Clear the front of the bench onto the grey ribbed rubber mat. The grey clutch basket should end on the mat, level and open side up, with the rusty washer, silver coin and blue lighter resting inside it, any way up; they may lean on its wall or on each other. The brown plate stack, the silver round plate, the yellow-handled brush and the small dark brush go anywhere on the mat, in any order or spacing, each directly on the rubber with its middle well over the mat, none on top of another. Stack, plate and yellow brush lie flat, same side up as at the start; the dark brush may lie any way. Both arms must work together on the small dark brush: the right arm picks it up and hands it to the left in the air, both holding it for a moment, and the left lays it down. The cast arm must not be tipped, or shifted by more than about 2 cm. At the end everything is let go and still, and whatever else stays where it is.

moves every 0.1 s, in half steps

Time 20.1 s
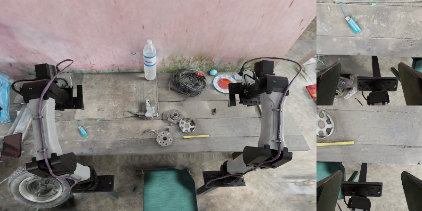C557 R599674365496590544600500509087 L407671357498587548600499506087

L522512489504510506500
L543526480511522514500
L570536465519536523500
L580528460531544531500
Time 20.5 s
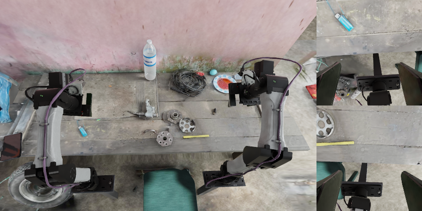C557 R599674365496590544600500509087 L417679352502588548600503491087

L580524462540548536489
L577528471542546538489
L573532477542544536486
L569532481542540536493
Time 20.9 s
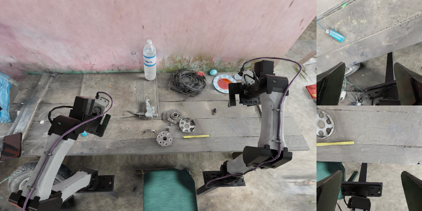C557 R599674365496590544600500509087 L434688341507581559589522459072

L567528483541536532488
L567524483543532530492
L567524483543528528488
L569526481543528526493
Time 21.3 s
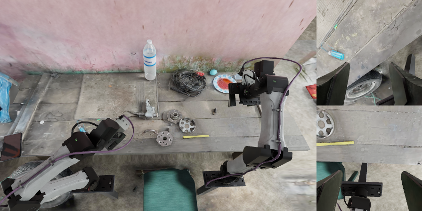C557 R599674365496590544600500509087 L449698334514573566566543438058

L573528481543528524488
L577530479545530522492
L583530478543530522487
L587534478543532522491
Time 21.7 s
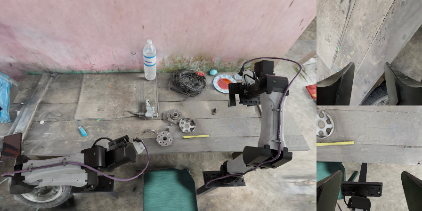C557 R599674365496590544600500509087 L463706326523565572540562432043

L593534478541534520490
L595534476541538518495
L601532477541542518500
L607532477541546520500
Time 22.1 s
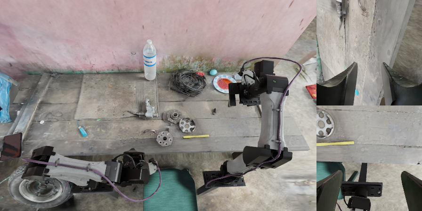C557 R599674365496590544600500509087 L478718319532559574511575435036

L608532487539546520500
L610530493537548520500
L605526511535546518500
L603524521533546519500
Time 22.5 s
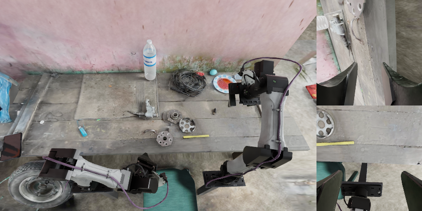C557 R599674365496590544600500509087 L492728317542554573484583447036

L592520544529542515500
L585518560525540513500
L573512563516528505500
L568506551512522499500
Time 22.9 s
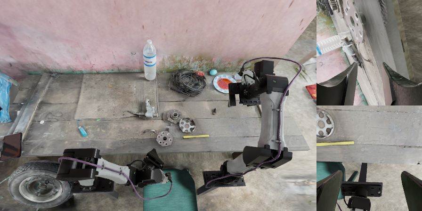C557 R599674365496590544600500509087 L501734325548552571468585458036

L553496528508516494500
L541488512504510492500
L530482505504506492500
L522484503502504494500
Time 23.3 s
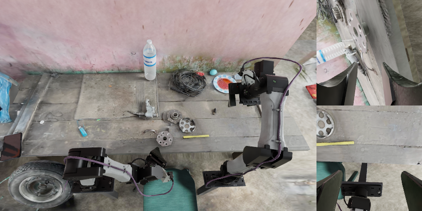C557 R599674365496590544600500509087 L505735327551551569467586461036

L520486505502502494500
L518488505502502494500
L516488505502500494500
L516488505
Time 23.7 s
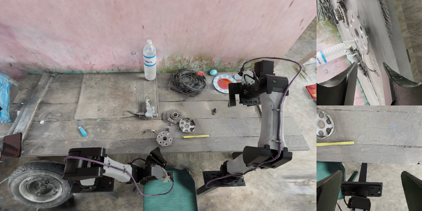C557 R599674365496590544600500509087 L505735327552551569467586462036

L514490505
L514490505
L514490505
L514490505
L514490505
L514488505
L512490503
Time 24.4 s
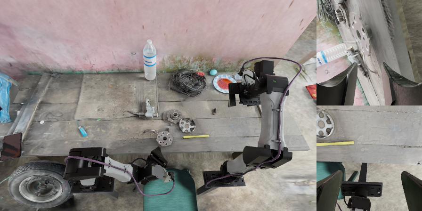C557 R599674365496590544600500509087 L506734328553550569468587462036

L506494504
L502498502
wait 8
L501510514
L499522526
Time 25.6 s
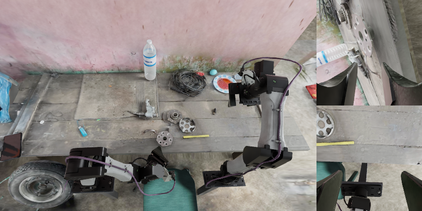C557 R599674365496590544600500509087 L507734329553549570469587462036

L504530538
L508532538
L516522535502504496495
L524514535506506492495
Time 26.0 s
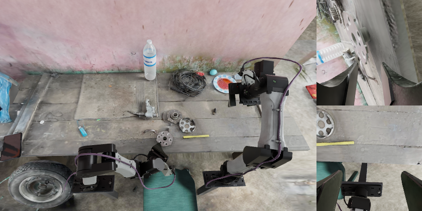C557 R599674365496590544600500509087 L507740336550549571468587462033

L529504533508506490495
L533498529508504490500
L531494521508504490500
L527494515506504490500
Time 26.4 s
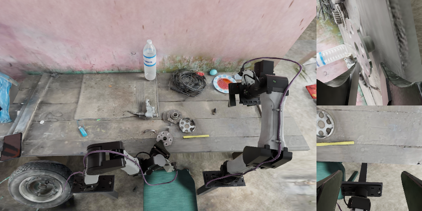C557 R599674365496590544600500509087 L510741341552545573471589465030

L516498507504504494500
L510498504
L508496500
L506498498
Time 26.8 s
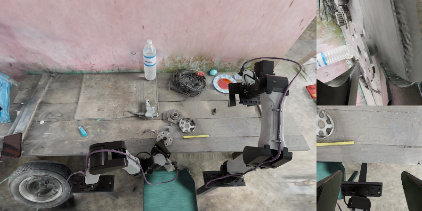C557 R599674365496590544600500509087 L511741342553543573472590467030

L506500498
L504500498
L504502498
L504502496
L504502496
L504502496
L504502498
L504502498
L504502496
L502502498
L502502498
L502502498
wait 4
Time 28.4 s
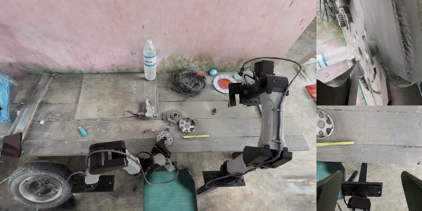C557 R599674365496590544600500509087 L512740342554543572473590467030

hold
hold
hold
hold
L498502498500500500481
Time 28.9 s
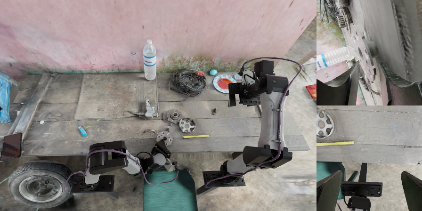C557 R599674365496590544600500509087 L512740342554543572473590467027

L498502498500500500481
L498502498500500500489
hold
hold
hold
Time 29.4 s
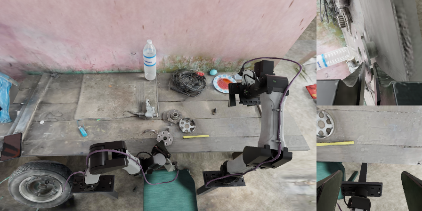C557 R599674365496590544600500509087 L512740342554543572473590467012

L500492504500500500488
L504484510500500500488
L505478512498500504492
L498484508495502512500
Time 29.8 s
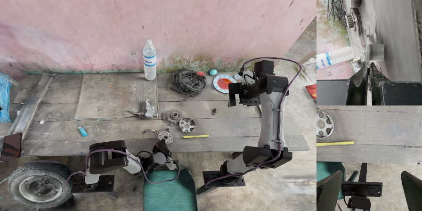C557 R599674365496590544600500509087 L514737344556539574477592469004

L498470508495502512500
L498454508494500510500
L498428506496498506498
L500402506
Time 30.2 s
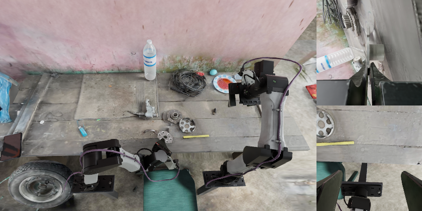C557 R599674365496590544600500509087 L513735344554546571469589466004

L477380527504490494498
L450374548506482492498
L407398578508476496498
L382422593508472498498
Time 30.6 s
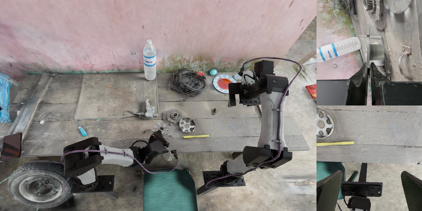C557 R599674365496590544600500509087 L506720352549542576477591465004

L368450598508474500498
L362472594506476502498
L368478592508480502498
L376468594510482498498
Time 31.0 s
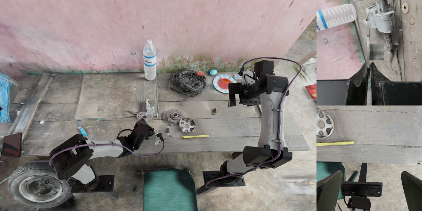C557 R599674365496590544600500509087 L481721369532545583479589460004

L384456595516484491498
L390448597520486489498
L392444599522486489498
L394448601522486491498
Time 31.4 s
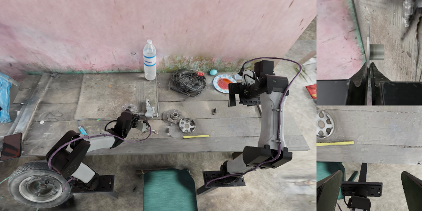C557 R599674365496590544600500509087 L459720385520543588486590459004

L395454605522486493498
L397456613522488493498
L399442619526488493498
L399432623528488493498
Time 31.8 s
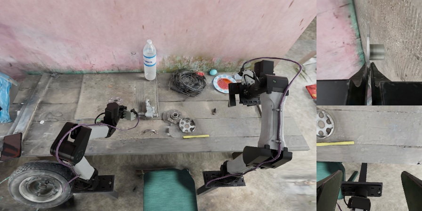C557 R599674365496590544600500509087 L437723400508543590493590457004

L397432623530486495498
L393440623528486497498
L395454617526486497498
L399466611524486499498
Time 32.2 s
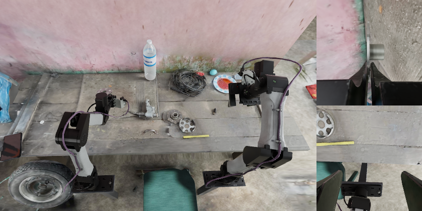C557 R599674365496590544600500509087 L417724417497540592500592460004

L420482592524488499498
L441496577524490501498
L470502553524494501498
L490500539524496501498
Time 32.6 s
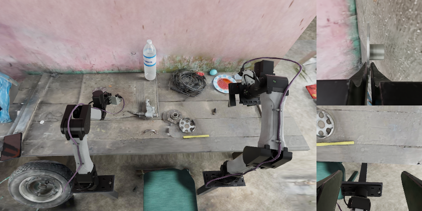C557 R599674365496590544600500509087 L408735425491540591502592460004

L497482530524498501498
L499466528526498501498
L499476524522498501498
L499482520518498501498
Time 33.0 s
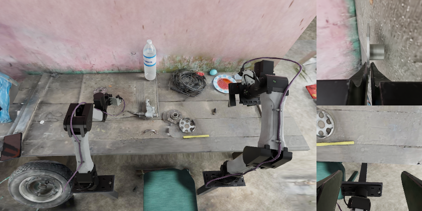C557 R599674365496590544600500509087 L407737427491534593502594466004

L501488518514498499498
L501494514510498500498
L501498512508498500498
L499504512506498500498
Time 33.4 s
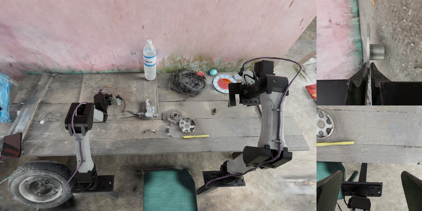C557 R599674365496590544600500509087 L407737427491531595501595469004

L498502510
L500502508
L500502506
L500502506
L500502506
L500502506
L500502506
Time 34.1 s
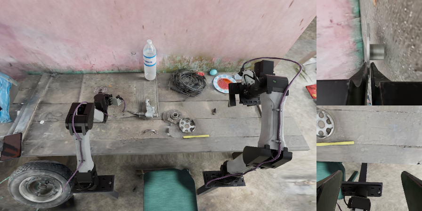C557 R599674365496590544600500509087 L407737428491529595501596471004

L498502506
L498502504
hold
hold
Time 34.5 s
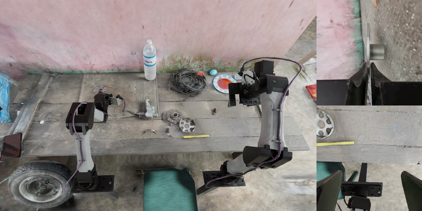C557 R599674365496590544600500509087 L407737429491529595501596471004

hold
L498500500500498498540
L498502500500500500540
L498502498500500500529
hold
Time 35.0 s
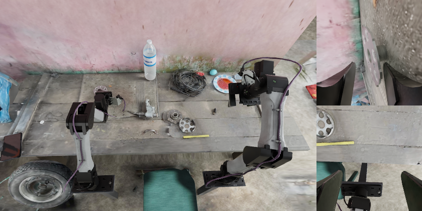C557 R599674365496590544600500509087 L407738429491529595502596471042

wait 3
L503494484
L505490468
L507484444
L509466428
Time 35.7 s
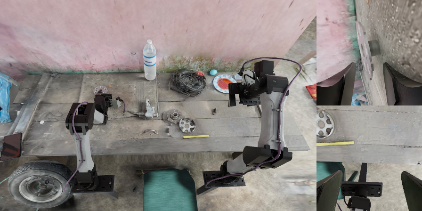C557 R599674365496590544600500509087 L407739424491531595502595469042

L507436424
L509408432
L514384457504498496500
L519382477500498492500
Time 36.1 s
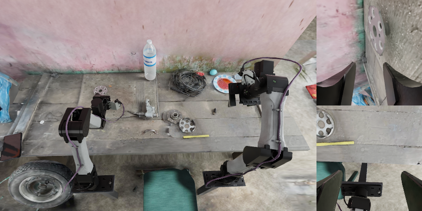C557 R599674365496590544600500509087 L409728415491529595503596471042

L555410476485496483500
L587438468473496475500
L626462460464496466505
L642476452460492462505
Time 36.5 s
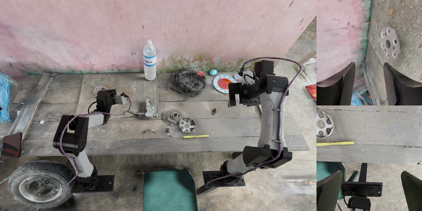C557 R599674365496590544600500509087 L426715414498538593513592463045

L642494444456488460507
L637508436454484460505
L631510432454482460507
L629508432454482462500
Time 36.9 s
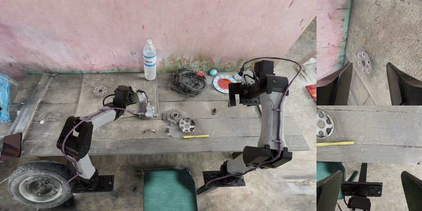C557 R599674365496590544600500509087 L453713408507553584531579447053

L631512434454482462506
L633526434452484464500
L633540432448484464507
L633540430448486466505
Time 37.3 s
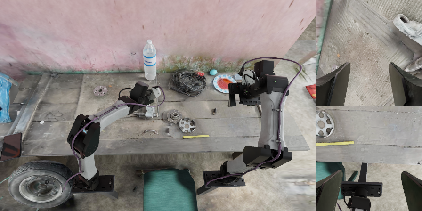C557 R599674365496590544600500509087 L479712403517565574547561436060

L637532432448488464505
L643526432448490462500
L647526429448492462500
L647528427448492462500
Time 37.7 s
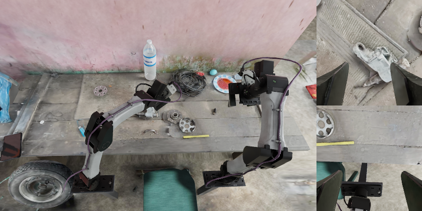C557 R599674365496590544600500509087 L504712398528572563560539430064

L641532426448494464500
L635534428448494466500
L607548439453496470500
L582560446457496474500
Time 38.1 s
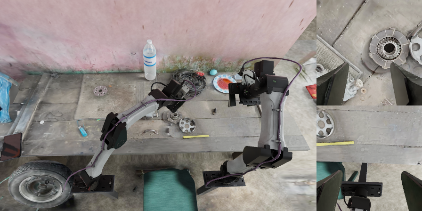C557 R599674365496590544600500509087 L527716392541576551566514426064

L542572458465498484500
L523570471473500489500
L513546481484502493500
L509532486488502495500
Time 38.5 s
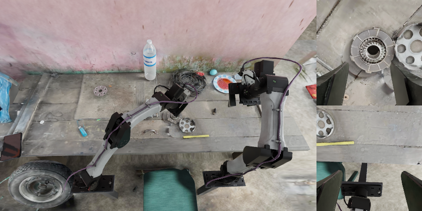C557 R599674365496590544600500509087 L531723389544578544568504426064

L507524488492502496500
L503520488492502498500
L503520488492504498500
L501520486492504498500
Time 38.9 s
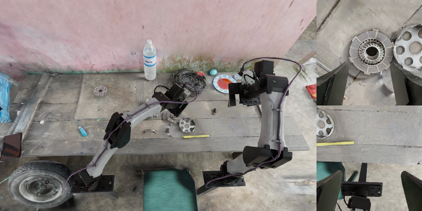C557 R599674365496590544600500509087 L531723389544578544568503427064

L501520486492504498500
L501520486492504500500
L501518488492504500500
L501518488494502500500
L501516488494502500500
L501516488494502500500
L500516490494502500500
L500516490494502500500
L500516490494502500500
L500516490494502500500
L500516490494502500500
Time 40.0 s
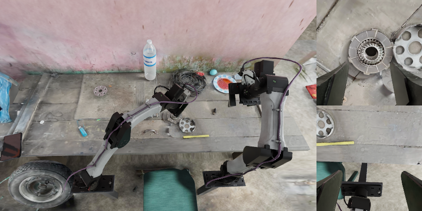C557 R599674365496590544600500509087 L531724388545578544568502427064

L500516490494504500500
L500514490494504500500
L500508494
L500506494
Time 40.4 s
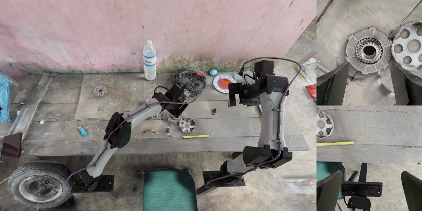C557 R599674365496590544600500509087 L531725388545579542567501426064

L500506496
L500506496
L500506496
L500506496
L500524500
L502542506
L504554508
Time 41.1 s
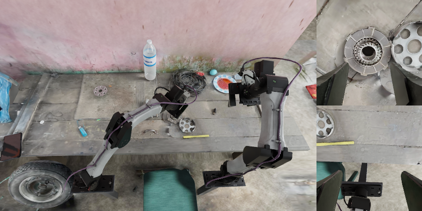C557 R599674365496590544600500509087 L532728387545579541567500426064

L504556510
L505546512
L507534514
L507524514
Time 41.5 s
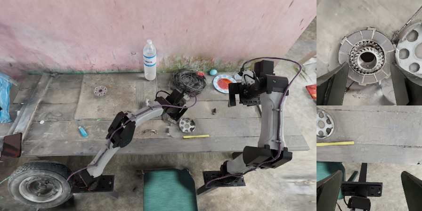C557 R599674365496590544600500509087 L532736388544580540567500425064

L505520512
L502512508
L500506508
L498502506
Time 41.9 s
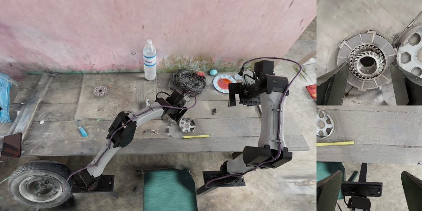C557 R599674365496590544600500509087 L533738388545580540567500425064

L498502506
L498502504
L496502504
L496504504
L496504504
L496504504
L496502504
L496502504
L496504504
L496502504
L496502504
L496502504
L496502504
L496502504
L496502502
L496502502
hold
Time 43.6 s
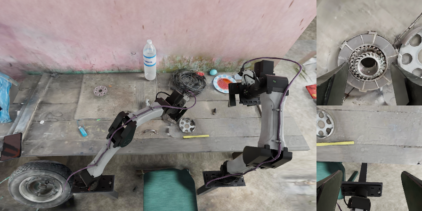C557 R599674365496590544600500509087 L533739389545580540567500426064

hold
hold
hold
L500498502500498500460
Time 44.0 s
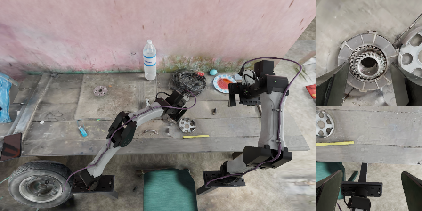C557 R599674365496590544600500509087 L533739389545580540567500426056

L500498502502498500460
L500496502502498500460
L502498500500500500462
L502498500500500500462
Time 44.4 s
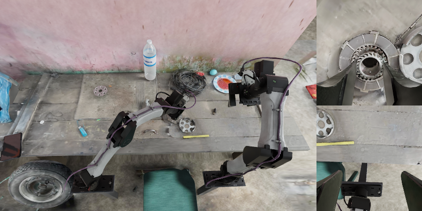C557 R599674365496590544600500509087 L532739389545580541567500425040

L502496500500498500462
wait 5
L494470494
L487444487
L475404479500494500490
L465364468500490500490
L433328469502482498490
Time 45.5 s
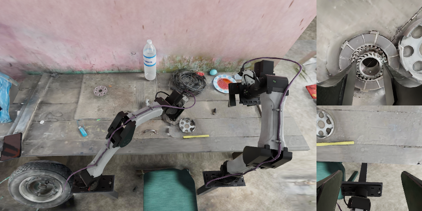C557 R599674365496590544600500509087 L529738386541583537568499427040

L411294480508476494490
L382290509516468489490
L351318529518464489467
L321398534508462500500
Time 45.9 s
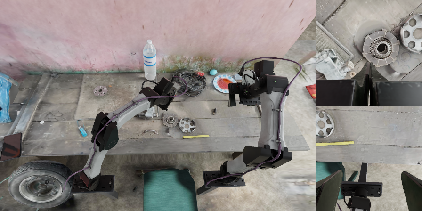C557 R599674365496590544600500509087 L514710388542578547577497436000

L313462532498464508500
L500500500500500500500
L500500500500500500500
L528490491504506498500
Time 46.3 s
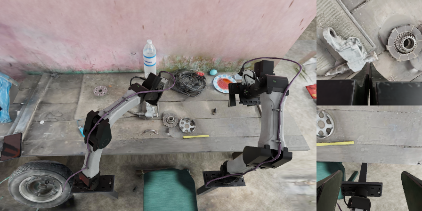C557 R599674365496590544600500509087 L503710392537579549582498443000

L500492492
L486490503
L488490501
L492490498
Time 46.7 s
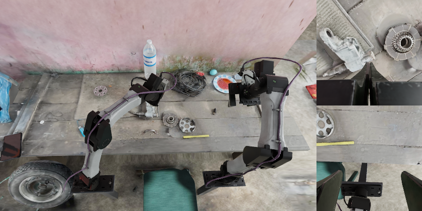C557 R599674365496590544600500509087 L504710392537579549582498442000

L494490496
L494490496
L511480485502504500514
L529470477502508500509
L562470457502514500537
L587472442502520502528
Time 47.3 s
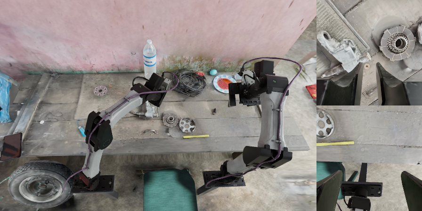C557 R599674365496590544600500509087 L509707390539578549579498439029

L595514436500524504540
L585552440498524506526
L551580468498520506518
L530588489502518504500
